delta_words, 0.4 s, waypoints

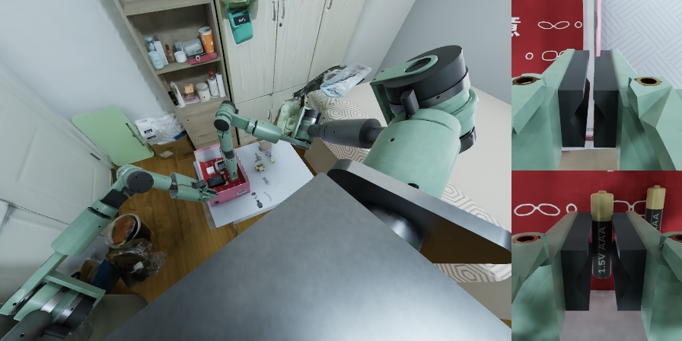R -116 723 462, 0 100 0, -39 0 92, 9. L -188 684 345, 53 82 22, 39 0 -92, 3. Base. Head -38 55. Camera 787, 0 82 57, 100 0 0

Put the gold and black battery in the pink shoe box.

R down 24 tipaway 0 close 3 L right 0 tipaway 0 close 3 B500500500 E501500
